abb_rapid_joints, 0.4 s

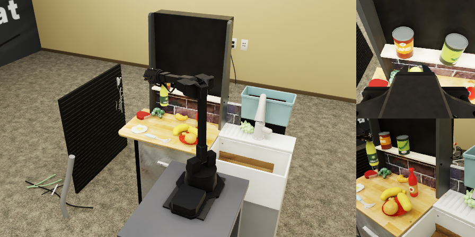R joints 60 4 10 -57 51 80, 287 285 217, 83 14 -53, 16 -99 0, 17. Camera -847 -311 776, 79 37 -49, 42 -91 0
MoveAbsJ [60.3,3.7,10.0,-56.8,50.5,79.5], vmax, fine, tool0;
g_MoveTo 17.2;

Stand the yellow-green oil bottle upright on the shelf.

MoveAbsJ [45.9,-6.8,13.1,-51.7,52.1,70.6], vmax, fine, tool0;
g_MoveTo 0.0;
